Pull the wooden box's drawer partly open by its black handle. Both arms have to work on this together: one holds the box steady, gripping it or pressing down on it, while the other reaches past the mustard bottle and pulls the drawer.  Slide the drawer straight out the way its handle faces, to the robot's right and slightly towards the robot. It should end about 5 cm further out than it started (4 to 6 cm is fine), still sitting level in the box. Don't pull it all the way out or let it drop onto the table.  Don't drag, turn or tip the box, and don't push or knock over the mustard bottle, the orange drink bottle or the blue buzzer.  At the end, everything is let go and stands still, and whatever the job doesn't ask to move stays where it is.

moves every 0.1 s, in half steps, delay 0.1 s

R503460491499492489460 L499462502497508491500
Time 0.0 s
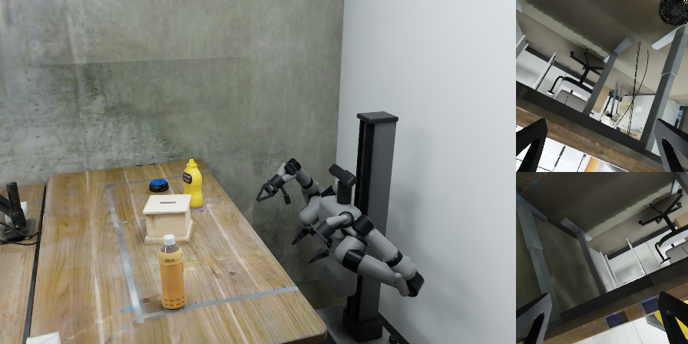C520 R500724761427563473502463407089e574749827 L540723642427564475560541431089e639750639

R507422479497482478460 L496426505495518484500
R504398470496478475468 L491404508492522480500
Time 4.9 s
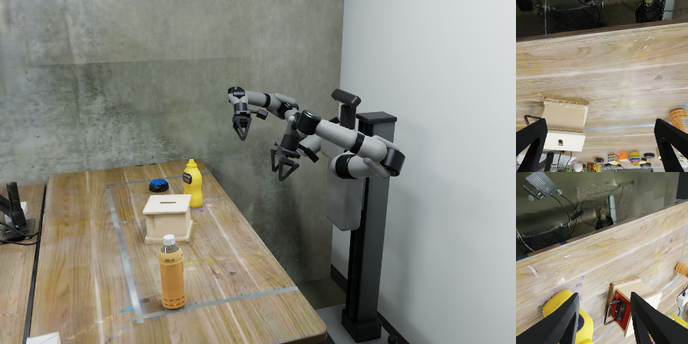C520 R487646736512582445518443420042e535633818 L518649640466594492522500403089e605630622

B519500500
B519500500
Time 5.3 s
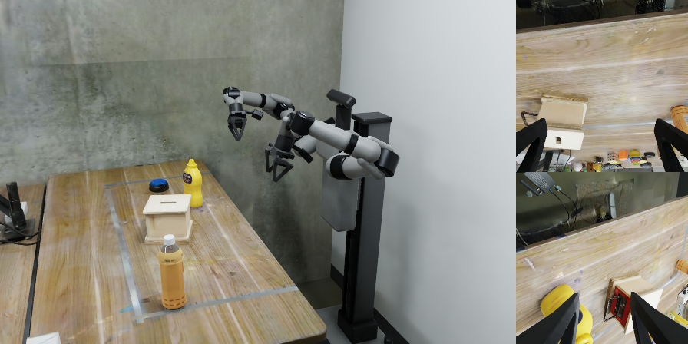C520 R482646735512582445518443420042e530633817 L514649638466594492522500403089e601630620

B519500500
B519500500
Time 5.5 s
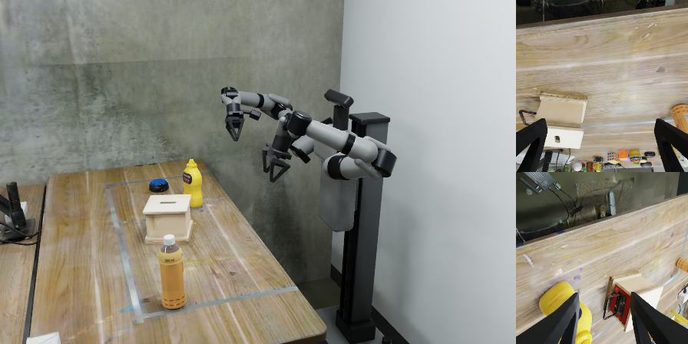C520 R480646734512582445518443420042e527633816 L511649637466594492522500403089e598630619

B519500500
B519500500
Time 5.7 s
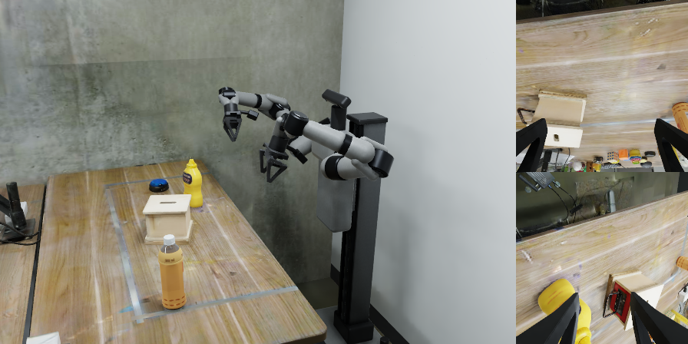C520 R478646733512582445518443420042e525633815 L509649636466594492522500403089e596630618

B519500500
B519500500
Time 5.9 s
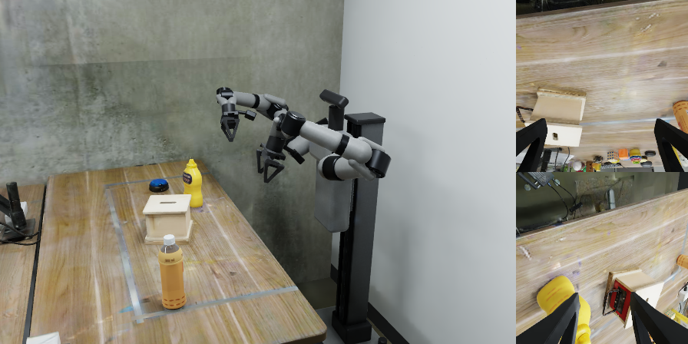C520 R475646732512582445518443420042e523633814 L506649636466594492522500403089e593630618

B519500500
B519500500
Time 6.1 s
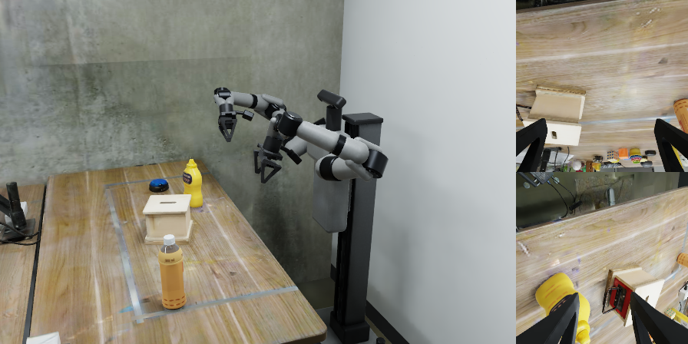C520 R473646731512582445518443420042e520633814 L504649635466594492522500403089e591630617

B519500500
B520500500
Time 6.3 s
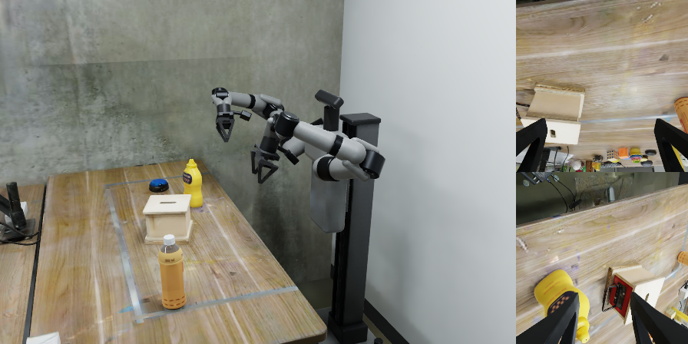C520 R470646731512582445518443420042e518633813 L502649634466594492522500403089e589630616

B520500500
B520500500
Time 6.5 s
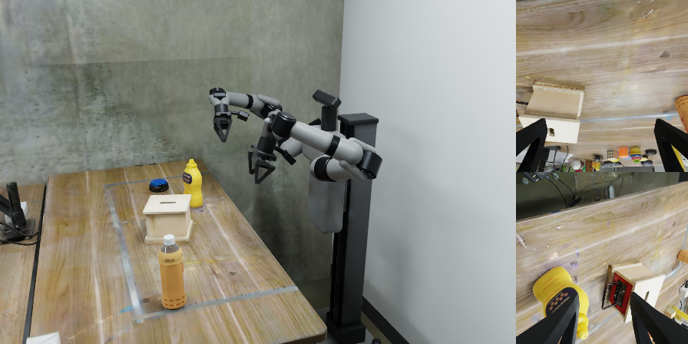C520 R468646730512582445518443420042e515633812 L499649633466594492522500403089e586630615

B519500500
B519500500
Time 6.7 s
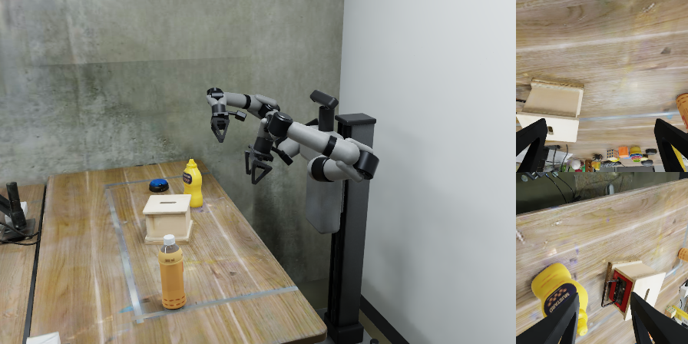C520 R465646729512582445518443420042e513633811 L497649632466594492522500403089e584630614

B519500500
B519500500
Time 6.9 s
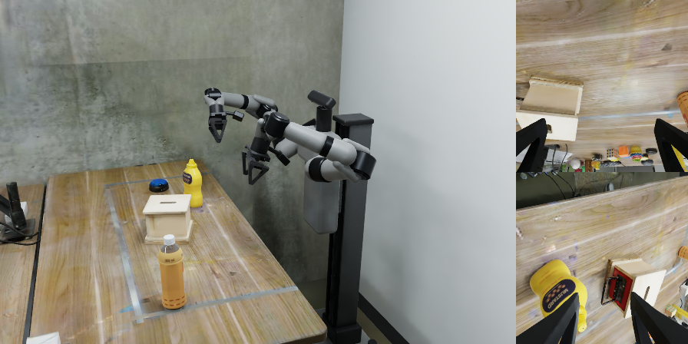C520 R463646728512582445518443420042e510633810 L494649632466594492522500403089e581630614

B519500500
B519500500
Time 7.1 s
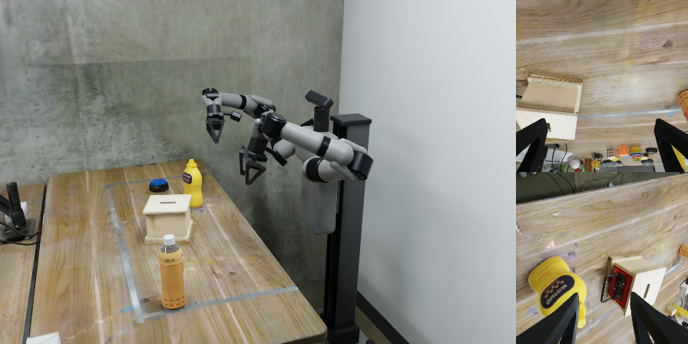C520 R461646727512582445518443420042e508633810 L492649631466594492522500403089e579630613

B519500500
B519500500
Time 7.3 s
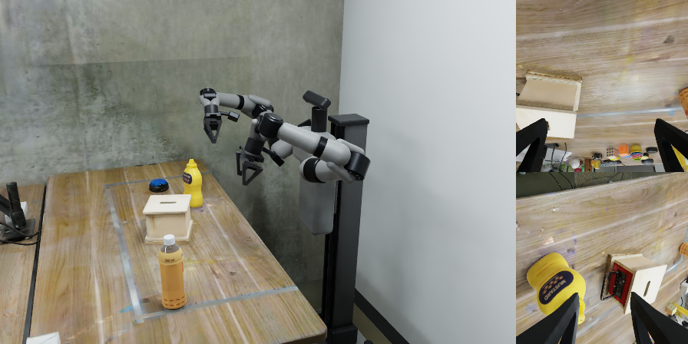C520 R458646727512582445518443420042e506633809 L490649630466594492522500403089e576630612

B519500500
B520500500
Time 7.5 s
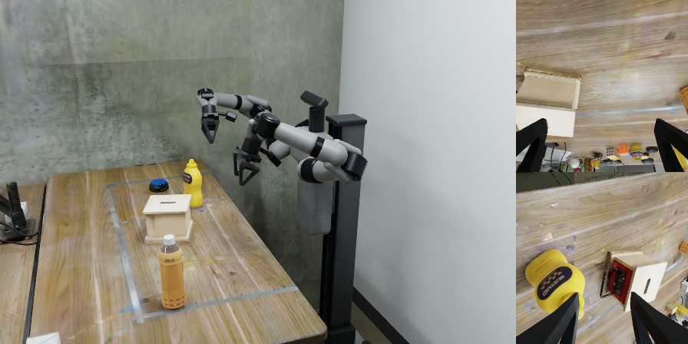C520 R456646726512582445518443420042e503633808 L487649629466594492522500403089e574630611

B520500500
B520500500
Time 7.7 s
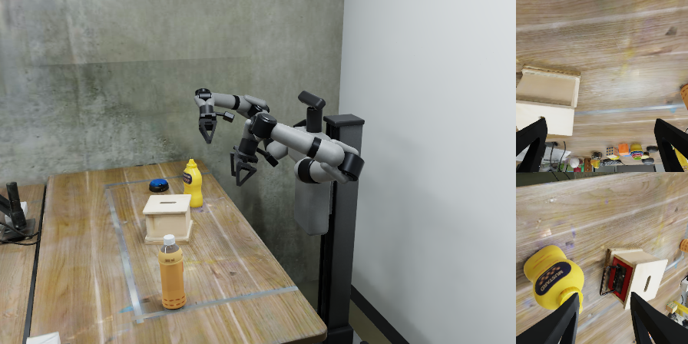C520 R453646725512582445518443420042e501633807 L485649628466594492522500403089e571630610

B519500500
B519500500
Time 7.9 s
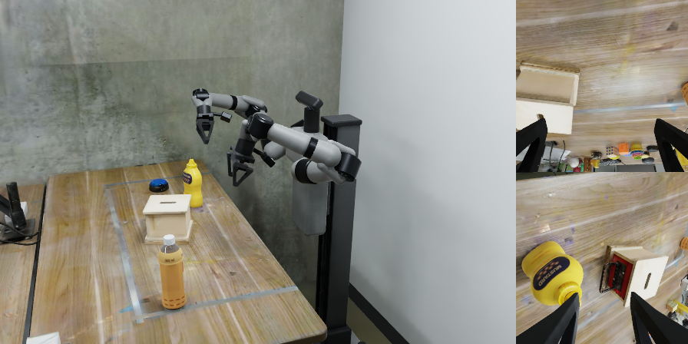C520 R451646724512582445518443420042e498633806 L482649628466594492522500403089e569630610

B519500500
B519500500
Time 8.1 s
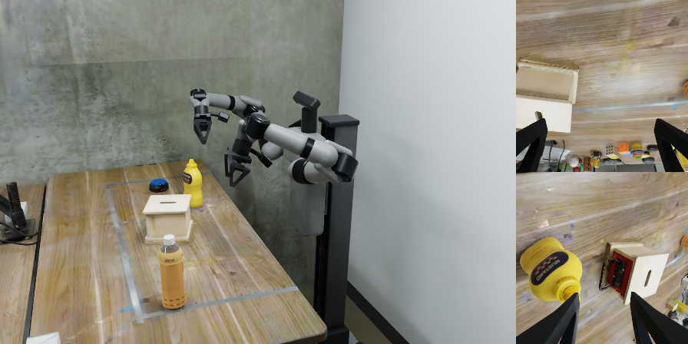C520 R448646723512582445518443420042e496633805 L480649627466594492522500403089e567630609

B519500499
B519500500
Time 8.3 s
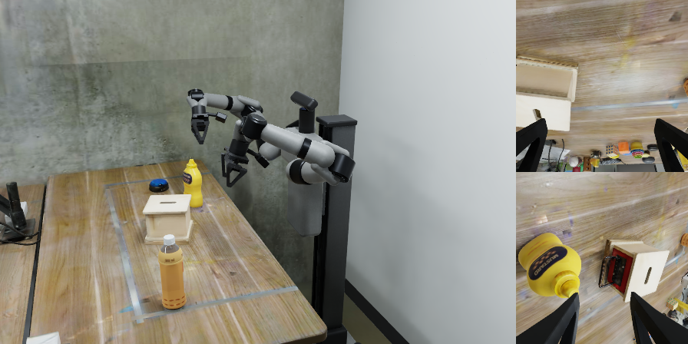C520 R446646722512582445518443420042e493633805 L477649626466594492522500403089e564630608

B519500500
B519500500
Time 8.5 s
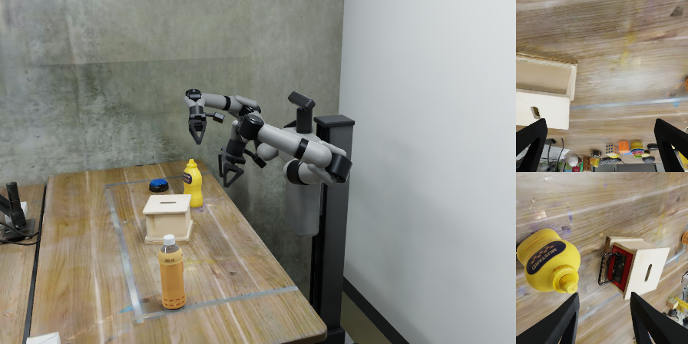C520 R444646722512582445518443420042e491633804 L475649625466594492522500403089e562630607

B519500500
B519500500
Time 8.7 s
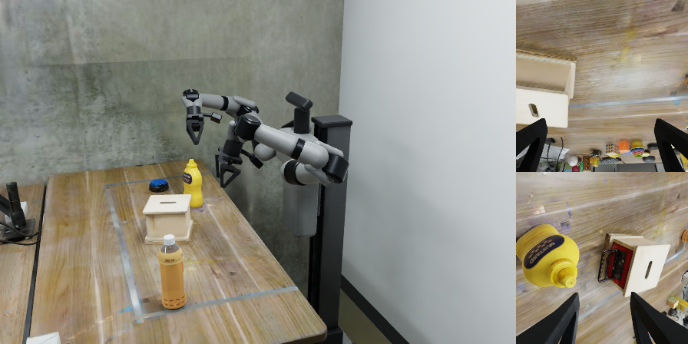C520 R441646721512582445518443420042e489633803 L473649624466594492522500403089e559630606

B519500500
B520500500
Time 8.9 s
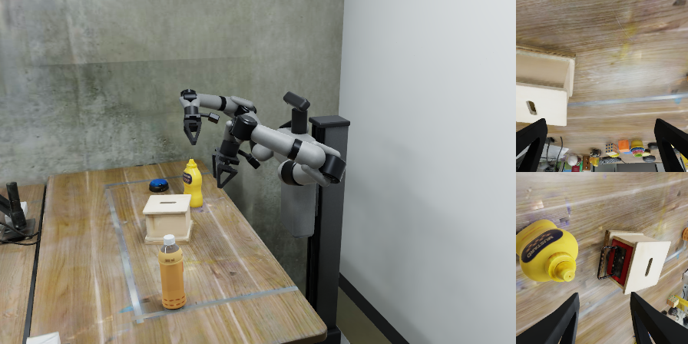C520 R439646720512582445518443420042e486633802 L470649624466594492522500403089e557630606

B520500500
B520500500
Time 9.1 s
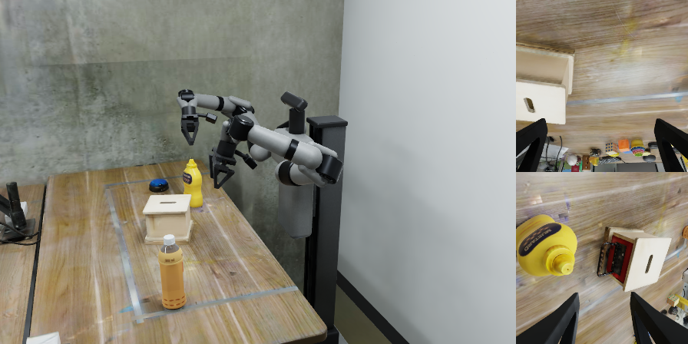C520 R436646719512582445518443420042e484633801 L468649623466594492522500403089e555630605

B519500500
B519500500
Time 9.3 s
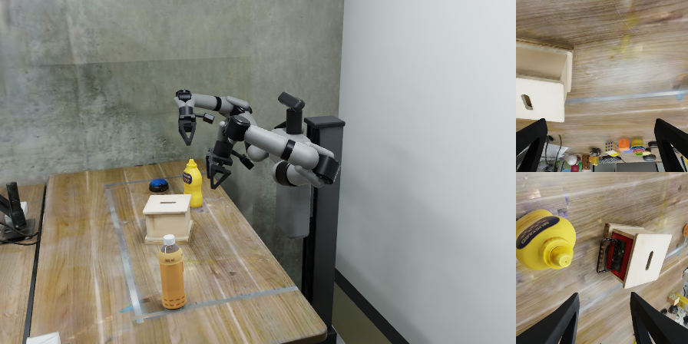C520 R434646718512582445518443420042e481633801 L465649622466594492522500403089e552630604

B519500500
B519500500
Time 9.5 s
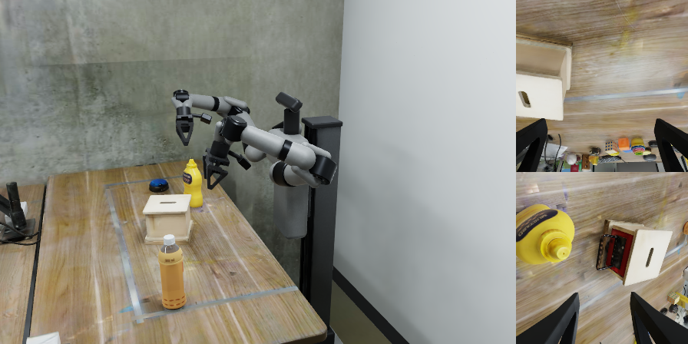C520 R432646718512582445518443420042e479633800 L463649621466594492522500403089e550630603

B519500500
B519500500
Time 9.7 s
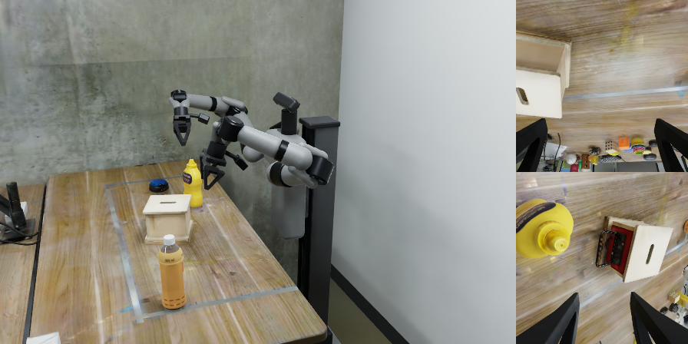C520 R429646717512582445518443420042e476633799 L460649620466594492522500403089e547630602

B519500500
B519500500
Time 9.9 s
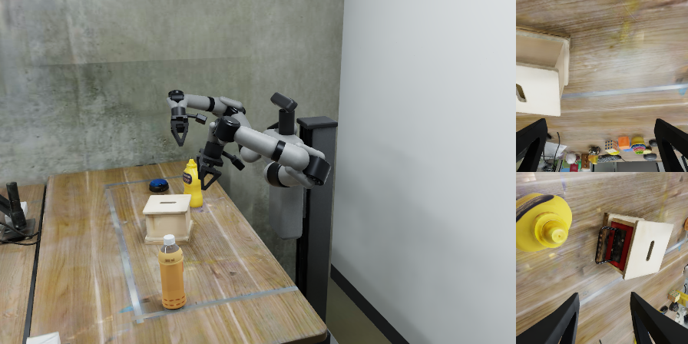C520 R427646716512582445518443420042e474633798 L458649620466594492522500403089e545630601

B519500500
B519500500
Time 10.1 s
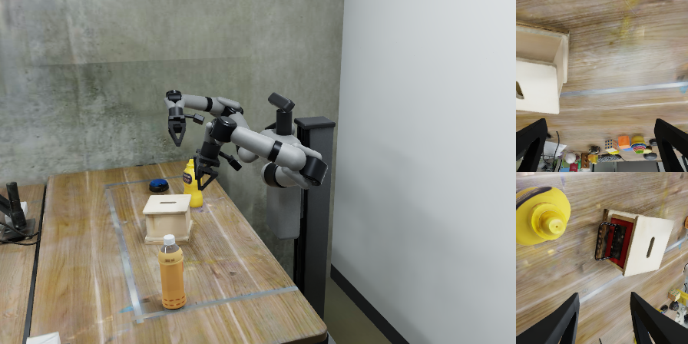C520 R424646715512582445518443420042e472633797 L456649619466594492522500403089e542630601

B515500500
B510500500
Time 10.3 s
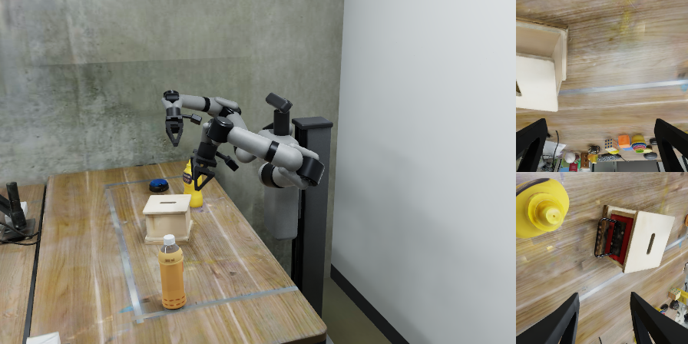C520 R422646714512582445518443420042e469633797 L453649618466594492522500403089e540630600

hold
hold
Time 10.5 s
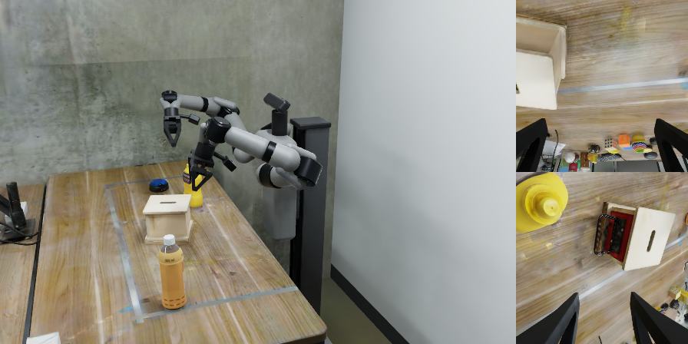C520 R421646714512582445518443420042e468633796 L452649617466594492522500403089e539630599

hold
hold
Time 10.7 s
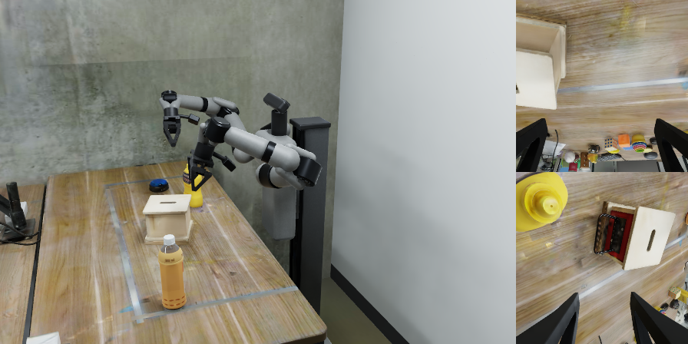C520 R420646714512582445518443420042e468633796 L452649617466594492522500403089e538630599

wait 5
R496522482508502494500 L481510519500504500500
R492546466516502490500 L463524541501508498500
R492554461518502489500 L461528542501506498500
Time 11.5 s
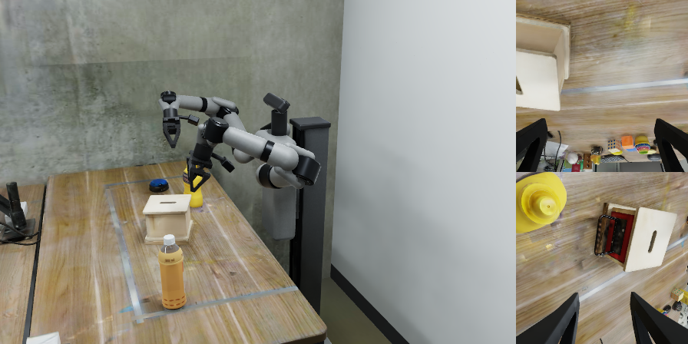C520 R420648712514584447517445418042e466632795 L449651620467594494520501402089e537629600

R491556463518502489500 L460528539501506498500
R490556461519502487500 L456530542501506498500e466462514
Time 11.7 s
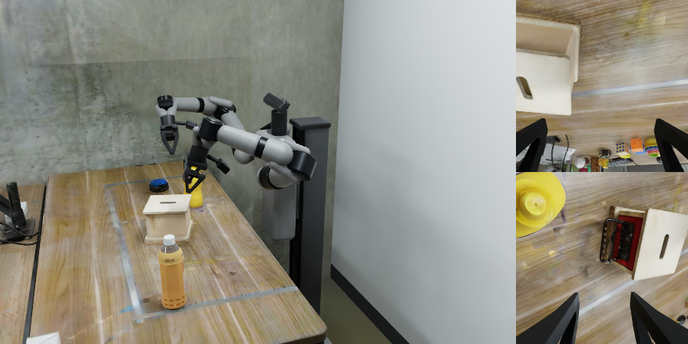C520 R420654708517586453515450414042e464630792 L446654625467594495517501402089e534626601

R489552463516502489500e472460457 L459528541499506497500e466464514
R487550462516504489500e471460453 L461526542498506499500
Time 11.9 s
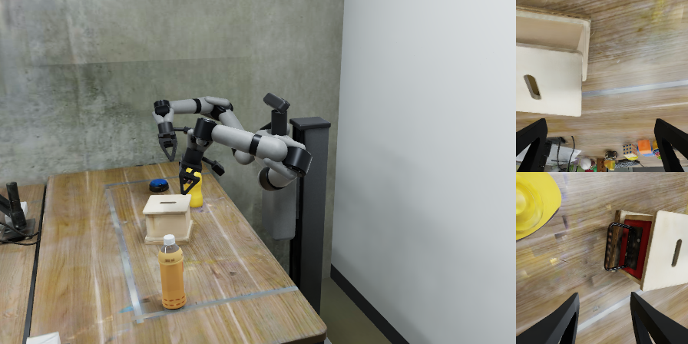C520 R419660704522588458512455411042e461627788 L441658629468595496515501401089e530623602

R488550460518502491500 L456528544500506500500
R490542459517502493500 L460530539501506498500
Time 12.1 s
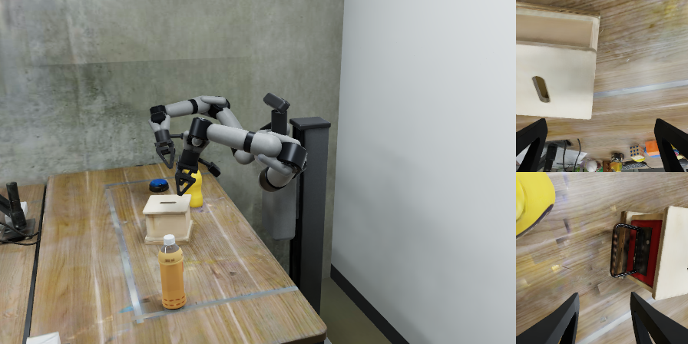C520 R418666701525590464509460409042e458624783 L437660634468595497513501401089e527620603

R490550461518502489500 L459528541499506497500
R487552462516502489500 L456526542498506499500
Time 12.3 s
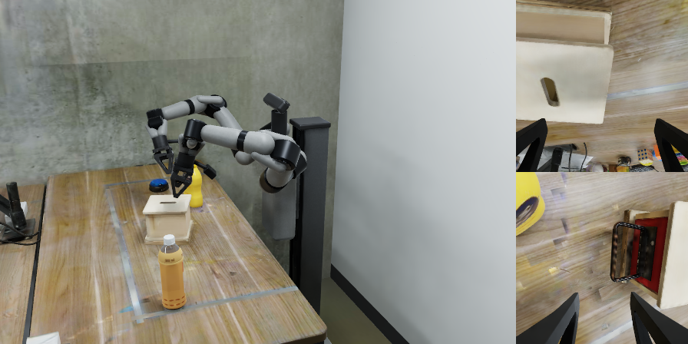C520 R417670697527591470508467406042e455622778 L434664638469595498511501401089e522619605

R491548463514502490500 L460524539500508500500
R495528477508502494500 L475514523
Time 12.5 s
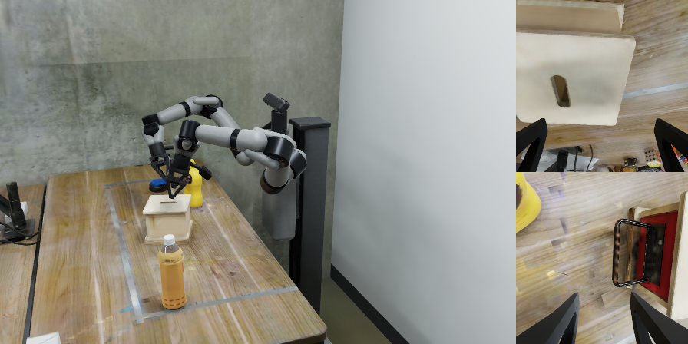C520 R416676693531592476506472404042e451621772 L430667642470595498508501400089e517617607

R494520481506504496500 L478510516
R490518480506504496500 L477508520499502502500
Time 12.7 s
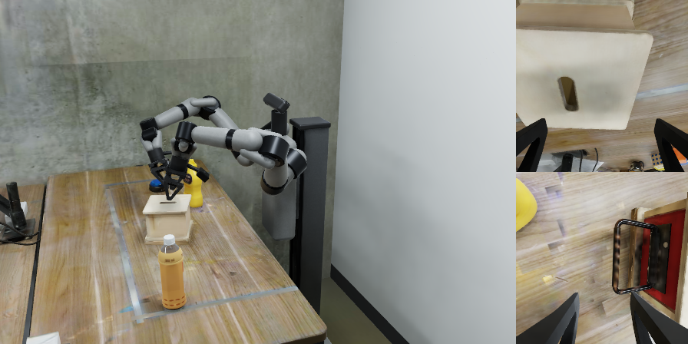C520 R416679691533592479506475403042e450621768 L428669644470595499507501400089e514617608

R492522479508502494500 L476508522500504500500
R495520484506502496500 L482508517
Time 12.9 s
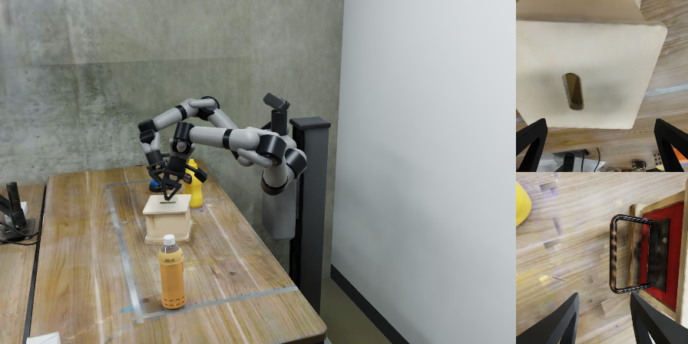C520 R416681689534592480504477403042e448621765 L426670646471596499506501400089e512617609

R495514490505502497500 L483504513
R492510491505502497500 L485502512499502502500
